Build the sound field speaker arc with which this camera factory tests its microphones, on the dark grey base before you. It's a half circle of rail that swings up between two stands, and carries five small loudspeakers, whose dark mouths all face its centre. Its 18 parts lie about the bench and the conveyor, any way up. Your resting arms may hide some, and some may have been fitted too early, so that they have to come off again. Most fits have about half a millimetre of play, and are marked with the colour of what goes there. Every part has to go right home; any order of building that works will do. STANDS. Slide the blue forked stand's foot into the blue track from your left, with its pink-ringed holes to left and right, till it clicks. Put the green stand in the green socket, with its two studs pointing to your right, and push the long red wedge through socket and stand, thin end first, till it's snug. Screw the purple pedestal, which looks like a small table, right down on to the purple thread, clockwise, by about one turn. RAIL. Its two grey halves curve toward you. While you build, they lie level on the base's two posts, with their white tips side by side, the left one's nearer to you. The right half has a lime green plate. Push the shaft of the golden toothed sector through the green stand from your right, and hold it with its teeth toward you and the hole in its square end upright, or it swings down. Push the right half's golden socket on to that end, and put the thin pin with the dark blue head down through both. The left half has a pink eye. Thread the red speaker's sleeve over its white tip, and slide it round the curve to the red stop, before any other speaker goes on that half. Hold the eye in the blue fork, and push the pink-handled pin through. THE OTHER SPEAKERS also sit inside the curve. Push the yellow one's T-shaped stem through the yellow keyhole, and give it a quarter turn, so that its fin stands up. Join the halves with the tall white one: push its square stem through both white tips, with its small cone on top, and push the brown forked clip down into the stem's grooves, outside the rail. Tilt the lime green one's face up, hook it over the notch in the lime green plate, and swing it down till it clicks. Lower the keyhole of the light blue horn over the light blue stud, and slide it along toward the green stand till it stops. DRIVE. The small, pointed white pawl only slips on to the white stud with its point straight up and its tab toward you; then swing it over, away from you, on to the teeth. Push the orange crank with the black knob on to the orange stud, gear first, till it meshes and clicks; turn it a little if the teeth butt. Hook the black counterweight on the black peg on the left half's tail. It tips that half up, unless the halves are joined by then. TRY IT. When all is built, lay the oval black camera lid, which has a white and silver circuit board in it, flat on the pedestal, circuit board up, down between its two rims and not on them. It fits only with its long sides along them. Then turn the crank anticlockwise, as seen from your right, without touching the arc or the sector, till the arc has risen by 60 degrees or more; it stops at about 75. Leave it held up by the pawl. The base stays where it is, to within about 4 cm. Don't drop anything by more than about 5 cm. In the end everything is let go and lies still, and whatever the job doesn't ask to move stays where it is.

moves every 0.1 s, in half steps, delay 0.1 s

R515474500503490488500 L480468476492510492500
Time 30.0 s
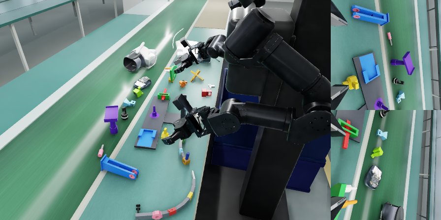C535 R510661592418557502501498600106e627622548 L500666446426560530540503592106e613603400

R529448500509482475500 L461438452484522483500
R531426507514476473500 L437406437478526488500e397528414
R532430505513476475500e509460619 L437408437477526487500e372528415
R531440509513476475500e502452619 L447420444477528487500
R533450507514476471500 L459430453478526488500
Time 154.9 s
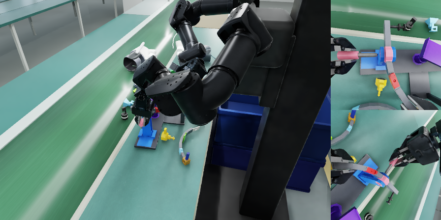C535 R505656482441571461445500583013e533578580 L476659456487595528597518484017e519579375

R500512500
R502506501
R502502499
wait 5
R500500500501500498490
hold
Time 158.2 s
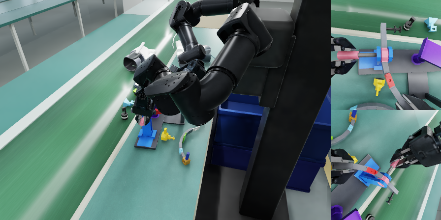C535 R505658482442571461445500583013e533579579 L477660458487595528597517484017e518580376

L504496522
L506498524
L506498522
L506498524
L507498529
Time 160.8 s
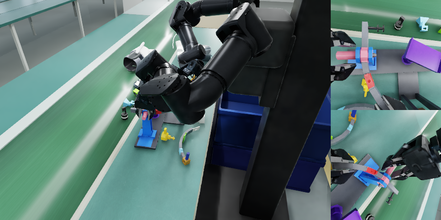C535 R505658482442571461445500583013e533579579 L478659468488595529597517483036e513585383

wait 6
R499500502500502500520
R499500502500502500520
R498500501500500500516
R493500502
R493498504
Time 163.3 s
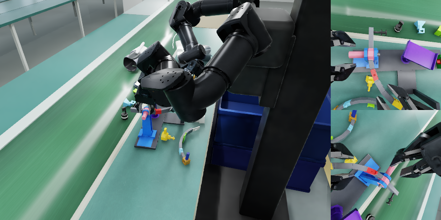C535 R505658482442571461445501583030e533579580 L479650465488595529597517484036e514581380

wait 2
R516480511500500500540
R532460521500500500540
R547444532500500500539
R553440540500498500521
R561462573505484497510
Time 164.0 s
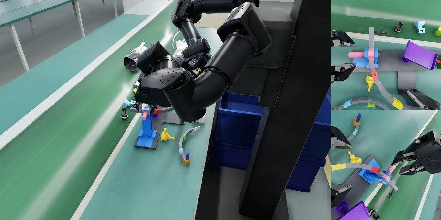C535 R512650487442571461445500583075e537574587 L479650465488595528597517484036e514581380

R564486605507472496500
R560498627509472496500
R559496626509474496500
R556496621510476494500
R552494620509476496500
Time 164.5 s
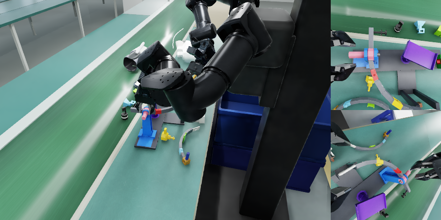C535 R530648511457576452425499566081e561559608 L479650465488595529597517484036e514581380

R541498600509480498500
R530502585506488500500
R526506565504488501500e680556500
R522510556502492501500
R517514542500496500500
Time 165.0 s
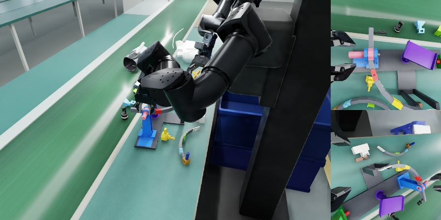C535 R541650534470581450412497548081e602559615 L479650466488595529597517484036e514581380

R514518533498498499500e593544465
R518524534501494498500e556518476
R520526534501496496500
R528536547503490497500
R537548560505486497500
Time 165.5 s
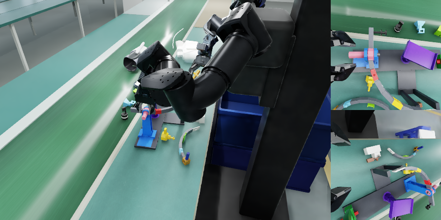C535 R545655543474582449409497542081e624569609 L479650466488595529597517484036e514581380

R550566580506482493500
R557576593506478493500
R557578601508478494500
R556574596508478492500
R547562579506480493500
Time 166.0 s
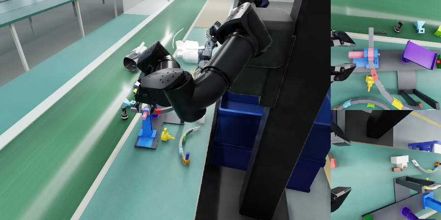C535 R557671563486585449403498524081e627567607 L479650466488595529597517484036e514581380

R540554567505484495500
R528538549505488497500e472500511
R521528537503490497500
R508512517
R500504506
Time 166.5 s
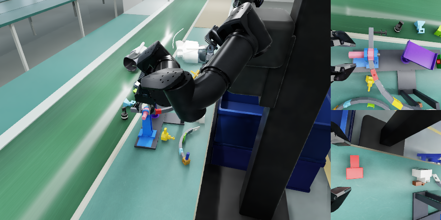C535 R565681576494587451401501512081e619566611 L479650466488595529597517484036e514581380

hold
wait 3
R497520487
R496540476
R503544480
R513538483504492495500
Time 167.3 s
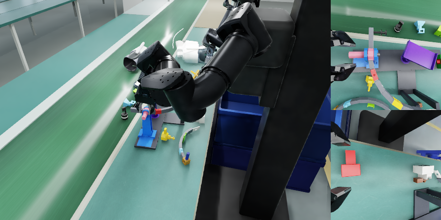C535 R562686574491586450401498515081e606564615 L479650466488595529597517484036e514581380

R517532482502496494500
R512524485
R507516491
R506512493
R502508499
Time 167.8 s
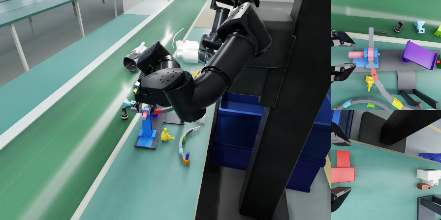C535 R564692571494587451401500512081e590564616 L479650466488595529597517484036e514581380

hold
hold
hold
hold
R500500500500500500464
R500500500500500500464
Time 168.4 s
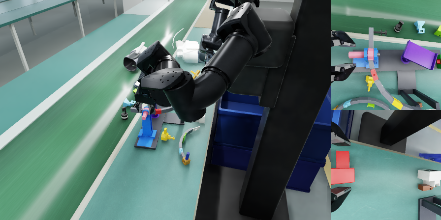C535 R564692571495587451401501512077e589564616 L479650466488595529597517484036e514581380

R500500500500500500473
R500500500500500500489
R500500500500500500489
R500500500500500500488
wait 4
L497500503497488497500
L495500505493478494500
L490498514492468490500
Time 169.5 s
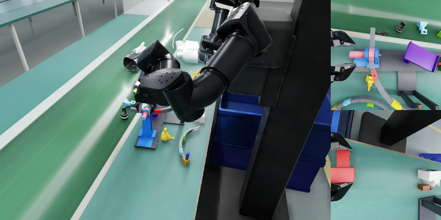C535 R564692571495587451401501512058e589564616 L479650465488596526598515489036e512582382

L488498515493460488500
L484496520492452485500
L472490517487444486500e430450572
L468484518484434483500e432448581
L469480521481422478500e436446582
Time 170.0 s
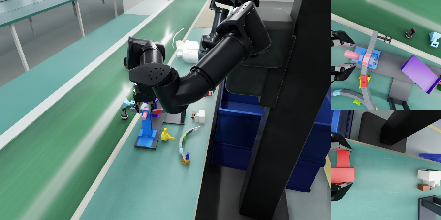C535 R564692571495587451401501512058e589564616 L478652468492598517599505516036e504583394

L466474526480414476500e439438579
L460472524476406475500e444434576
L452474518472402474500e452436570
L447478510470400473500e462446562
L447486504470406475500e471460552
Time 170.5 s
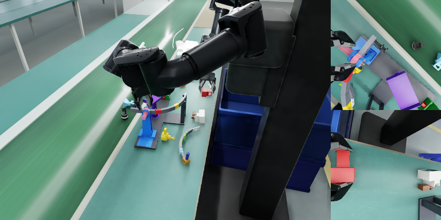C535 R564692571495587451401501512058e589564616 L477651475503600508582493557036e496576405

L452494501471416477500e480472542
L466502503478436483500
L479504507485450488500
L486504506489458489500
L489504503491466489500
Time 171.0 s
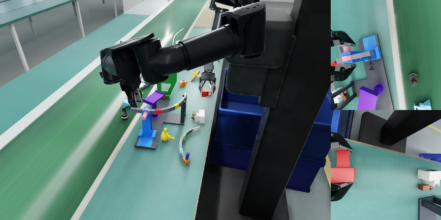C535 R564692571495587451401501512058e589564616 L470649478520598498533496594036e492571414

L491504502492476492500
L494504500493482494500
L498504499497490497500
L499504498
L501504496
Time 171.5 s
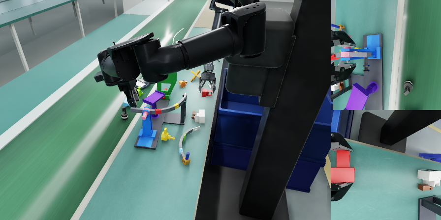C535 R564692571495587451401501512058e589564616 L468649479526597497517498599036e492572415

L501504496
L501504498
L499504496
L499502498
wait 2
L506522500499502502500
L513542499
L518546501
L516538502
L508526500
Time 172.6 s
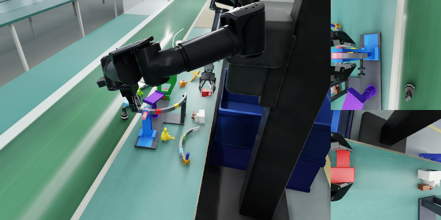C535 R564692571495587451401501512058e589564616 L470656478525597497517499599036e492574415

L506518500
L504512501
L503510503
L501506502
hold
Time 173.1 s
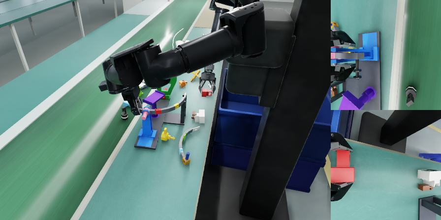C535 R564692571495587451401501512058e589564616 L471660478525597496517499599036e493576416

hold
hold
hold
L500500500500502500464
L500500500500502500464
L500500500500500500475
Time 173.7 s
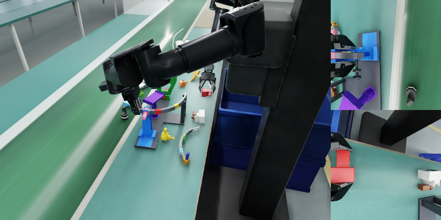C535 R564692571495587451401501512058e589564616 L471660478525597496518499598019e492576417

L500500500500500500489
L500500500500500500489
L500500500500500500489
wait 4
L501502498498498491490
L502506499497496482490
L500506500497498487490
hold
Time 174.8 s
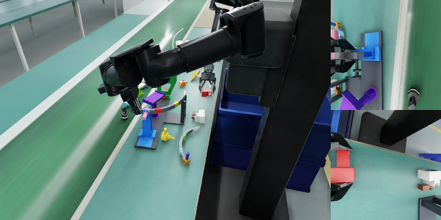C535 R564692571495587451401501512058e589564616 L472661478532595496516499599012e492577420

hold
hold
hold
R500490500
R500478500
R496466499
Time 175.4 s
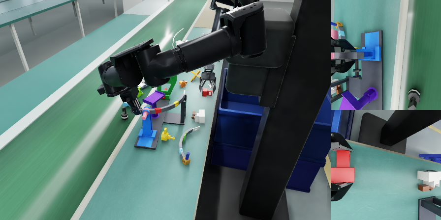C535 R565691571495587451401501512058e593564615 L472661478533594495516499599012e492578421

R492458500
R488450499
R482446497498504506490
R477442500498510508490
R485444502498506506490
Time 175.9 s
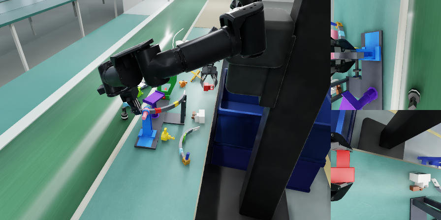C535 R565681570497587451401502510058e619566611 L472661478533594495516499599012e492578421

R481444493
R475444487
R460444479500502500490
R453446477
R436450468500500500490
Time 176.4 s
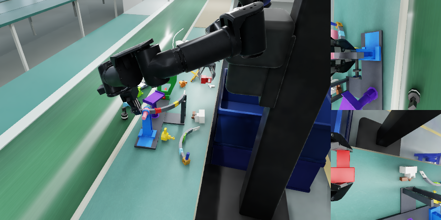C535 R560667568495587451401502514058e628567607 L472661478533594495516499599012e492578421

R427456465
R425460456500498500490
R428466451
R443474449
R458482451502496499490
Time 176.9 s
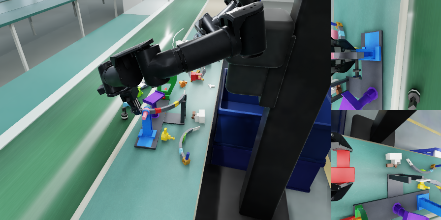C535 R543658558495587450401504516058e612564613 L472661478533594495516499599012e492578421

R470490450
R472494453
R472494443
R469496431
R467496423501496498490e372472481
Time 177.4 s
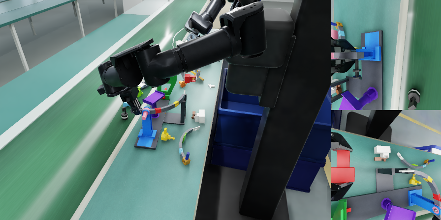C535 R534656545495587451402504517058e587555616 L472661478533594495516499599012e492578421

R468496419e375482472
R467498424503496497490
R468500427
R472506436
R478512446498498499490
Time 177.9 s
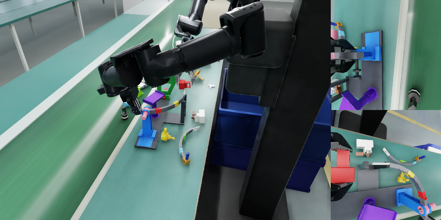C535 R525655527497587451402506517058e561552609 L472661478533594495516499599012e492578421

R484512460
R488508470
R494504484
R497502495
hold
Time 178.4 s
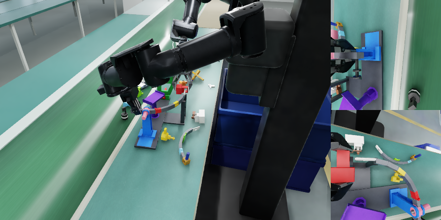C535 R522657520498587450402507516058e552554604 L472661478533594495516499599012e492578421

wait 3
R499500496
R498500491
R499500489
R499500489
R499500489
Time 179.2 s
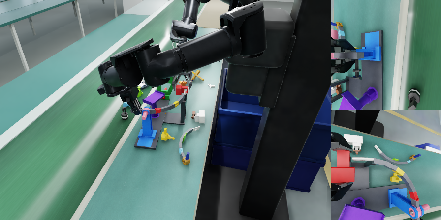C535 R522657518498587450402507516058e551554603 L472661478533594495516499599012e492578421

R497500489
R497500489
R497500487
R497500487
R498500485
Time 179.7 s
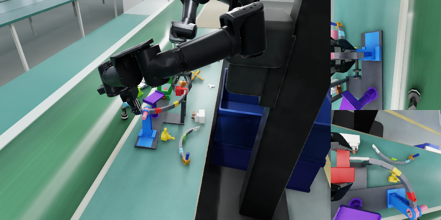C535 R521657515498587451402507516058e548555602 L472661478533594495516499599012e492578421

R497500487
R497500487
R495500486
R495500486
R495500486501506498490
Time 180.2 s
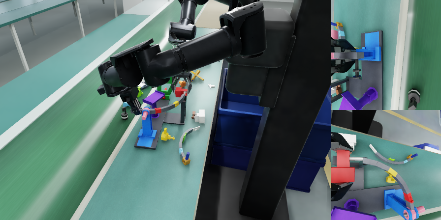C535 R521657512498587451402507516058e546555600 L472661478533594495516499599012e492578421

R495500486502510499490
R495500486502510501490
R495498486500516500490
R498498485500524500490
R498498485502522501490
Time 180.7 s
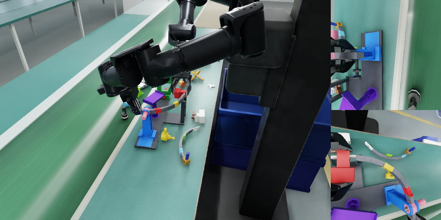C535 R519657509493588452404507528058e544557598 L472661478533594495516499599012e492578421

R500500485500514500490
R499498487500512500490
R499498487500508500490
R497498487
R495500486
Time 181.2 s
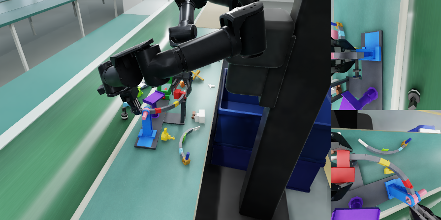C535 R519657507487588455408507539058e543559597 L472661478533594495516499599012e492578421

R495500486498498499490
R495500486498496499490
R495498486
R495498488
R495500488499498502490
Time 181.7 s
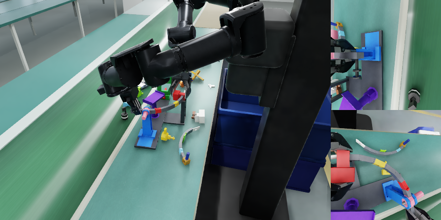C535 R518657504488588454408507538058e541560595 L472661478533594495516499599012e492578421

R495500486
R495500486
R495500486
R494498486
R495498486
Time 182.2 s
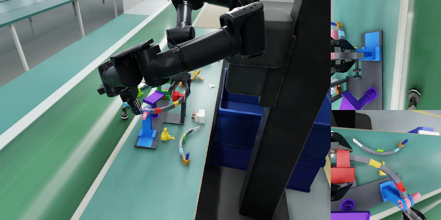C535 R517657501488588454407507537058e539560593 L472661478533594495516499599012e492578421

R494500486500506500490
R494500486500514500490
R494500486500514500490
R494500486500516500490
R492500485500520500490
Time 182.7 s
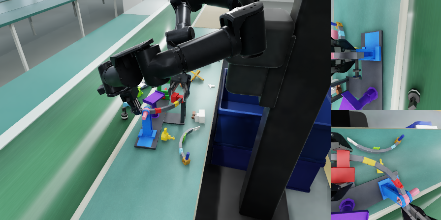C535 R515657499484588456411507545058e537562591 L472661478533594495516499599012e492578421

R494500486500518500490
R496500491500510500490
R499498496
hold
hold
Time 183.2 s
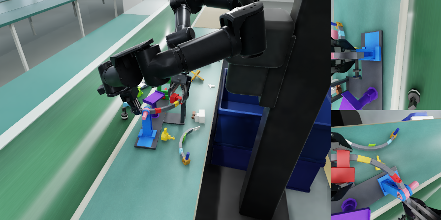C535 R514657497480588458416506554058e536564589 L472661478533594495516499599012e492578421

L500500500500500500521
L500500500500500500521
L501500498500500500518
L501500498500500500506
hold
hold
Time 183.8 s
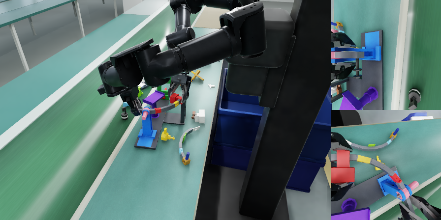C535 R514657497480588458416507554058e536564589 L472661478533594496516499599032e492578421

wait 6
L493478502
L485456502
L478446504
L483452508
L497470474508502510500
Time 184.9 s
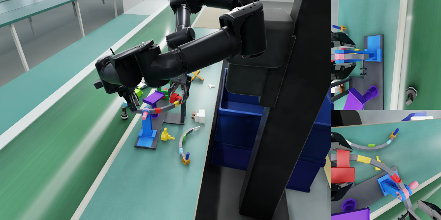C535 R514657497480588458416507554058e536564589 L468653478532594494517501599032e493578418

L505482437513506520500
L509488399513510528500e533460364
L513490392514512533500e551456361
L513488385512512532500
L515488392512512530500
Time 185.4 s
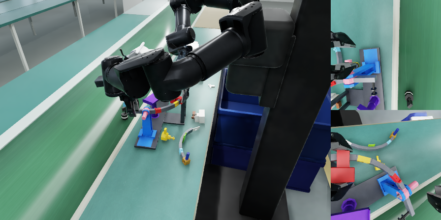C535 R514657497480588458416507554058e536564589 L469650459510599503524495597032e501574393

L515492409510510525500
L514494421509508521500
L511496445506506516500
L510496457505504512500
L507498481503502505500
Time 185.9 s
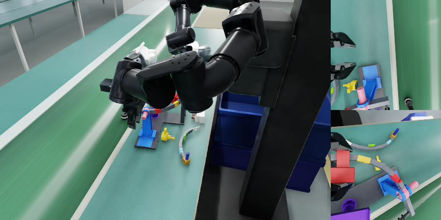C535 R514657497480588458416507554058e536564589 L471648439490599511533493594032e517568373

L503498490
hold
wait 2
R499500498
R496502493500502500490
R492502490
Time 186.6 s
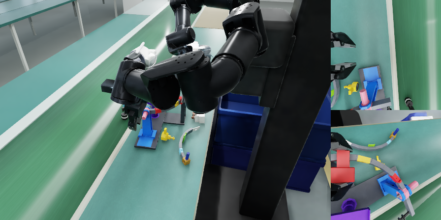C535 R514657497480588458416506554058e536564589 L472648437489599512533493594032e520567371

R493502488
R491500487
R491502487
R492502490499502502490
R492502490501510502490
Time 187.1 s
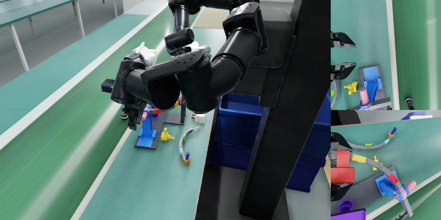C535 R513657494479588458417506555058e534565587 L472648437489599512533493594032e520567371

R491502489501516502490
R490502485501516502490
R491504487501516502490
R491504487499518502490
R491504489499518502490
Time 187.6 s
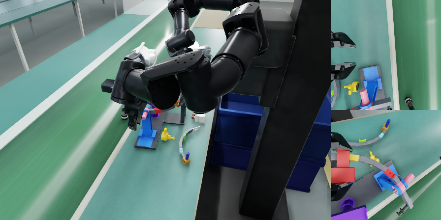C535 R511658492472589463425504566058e533568585 L472648437489599512533493594032e520567371

R491504487499510502490
R492504485
R491502489
R488502490501508502490
R489502489501516502490
